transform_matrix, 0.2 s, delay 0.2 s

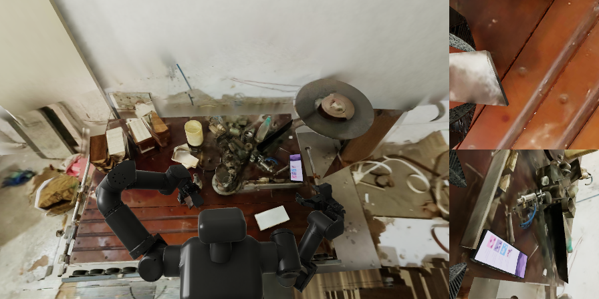R 370 -446 108, 75 30 -59, 37 -93 -1, 95. L 366 157 38, 1 0 -100, -55 83 0, 67. Camera -121 -8 1339, 52 -2 -85, -4 -100 0
right matrix: 0.549 0.365 0.751 0.370 0.205 -0.931 0.303 -0.446 0.810 -0.013 -0.586 0.108; gripper: 0.095
left matrix: -0.835 -0.551 0.009 0.366 -0.551 0.835 0.003 0.157 -0.009 -0.003 -1.000 0.038; gripper: 0.067

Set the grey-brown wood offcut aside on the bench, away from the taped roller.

left matrix: -0.747 -0.665 0.006 0.319 -0.665 0.747 0.005 0.185 -0.008 -0.001 -1.000 0.038; gripper: 0.057
